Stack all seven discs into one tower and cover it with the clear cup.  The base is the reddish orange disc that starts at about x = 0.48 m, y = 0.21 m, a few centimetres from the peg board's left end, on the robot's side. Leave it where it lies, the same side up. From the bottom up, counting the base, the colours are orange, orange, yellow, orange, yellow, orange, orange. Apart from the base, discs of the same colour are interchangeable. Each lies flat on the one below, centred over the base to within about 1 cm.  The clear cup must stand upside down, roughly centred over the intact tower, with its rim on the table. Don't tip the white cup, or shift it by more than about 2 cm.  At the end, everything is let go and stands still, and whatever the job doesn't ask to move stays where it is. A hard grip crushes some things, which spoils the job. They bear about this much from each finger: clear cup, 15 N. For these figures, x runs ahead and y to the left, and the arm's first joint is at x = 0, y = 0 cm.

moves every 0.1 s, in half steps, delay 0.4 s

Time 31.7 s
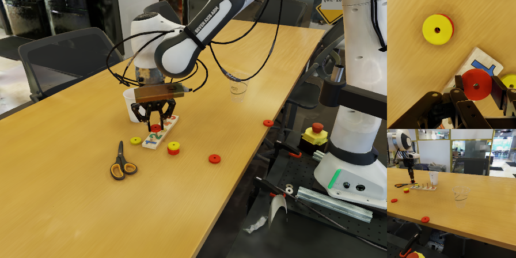C533 R469635454501600502404501473037e569508441

R507518483495498502490
R496514486495498502490
R492512489
R490510490
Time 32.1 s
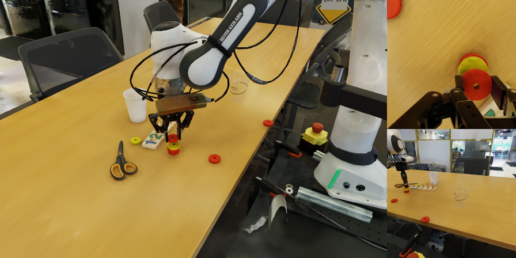C533 R481639446501600502405502469037e576503436

R489508492
R489506492
R487506491
R486506492
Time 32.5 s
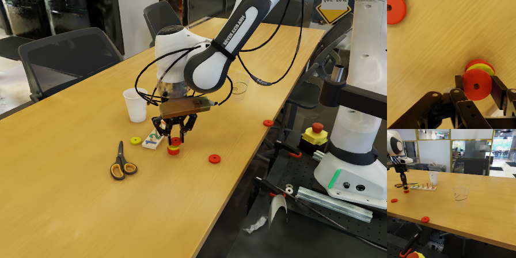C533 R483640445501600502405501469037e577503436

R486506492
R489506492
R489504494
R489502494
R490500497
R494498499
